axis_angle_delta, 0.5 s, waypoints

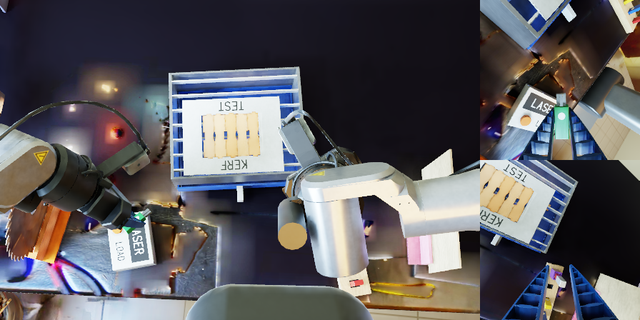R 364 -130 214, 47 -5 -88, 47 -83 30, 28. L 278 193 127, -18 -49 -85, -60 -63 49, 18. Camera 134 2 1142, 25 1 -97, 2 -100 0

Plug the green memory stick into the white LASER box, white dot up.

right position: 0.0 0.0 0.0; rotation: 0.23 0.76 0.61 0.1; gripper: 2.8
left position: -5.2 7.6 -4.8; rotation: 0.15 -0.67 -0.72 33.9; gripper: 0.0
